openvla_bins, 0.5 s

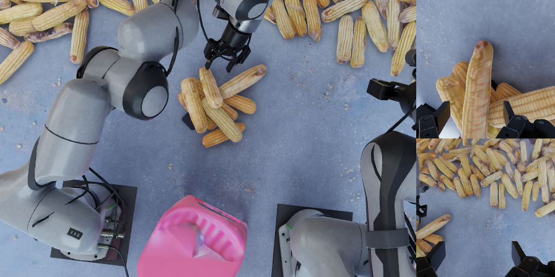R 397 -113 820, 4 -35 94, 99 13 0, 88. L 31 -227 1239, -39 60 70, 89 5 45, 73. Camera 1304, 0 -15 -99

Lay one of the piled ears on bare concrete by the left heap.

128 128 128 128 128 128 254 115 148 150 128 128 128 212
